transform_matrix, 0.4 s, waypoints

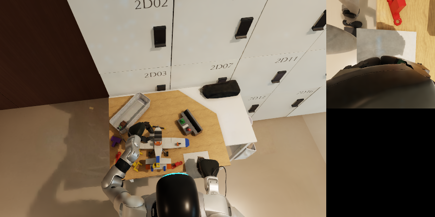R 189 -150 48, 16 35 -92, 98 6 20, 0, tips -27 81 126, -24 86 121, -56 43 54. L 352 75 117, -4 -64 -77, 100 -6 0, 13, tips 6 74 128, 2 92 130, 43 42 58. Camera -32 39 1115, 47 -3 -88, -7 -100 0
right matrix: -0.125 0.979 0.163 0.189 0.935 0.062 0.348 -0.150 0.331 0.196 -0.923 0.048; gripper: 0.000; thumb: -0.027 0.081 0.126; index: -0.024 0.086 0.121; middle: -0.056 0.043 0.054
left matrix: 0.042 0.998 -0.037 0.352 0.768 -0.056 -0.637 0.075 -0.639 -0.002 -0.770 0.117; gripper: 0.013; thumb: 0.006 0.074 0.128; index: 0.002 0.092 0.130; middle: 0.043 0.042 0.058

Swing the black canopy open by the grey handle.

right matrix: -0.125 0.979 0.162 0.189 0.935 0.062 0.348 -0.150 0.331 0.195 -0.923 0.048; index: -0.024 0.087 0.121
left matrix: 0.051 0.998 -0.037 0.351 0.765 -0.063 -0.641 0.041 -0.642 0.005 -0.767 0.147; gripper: 0.000; thumb: 0.006 0.073 0.128; index: 0.002 0.091 0.129
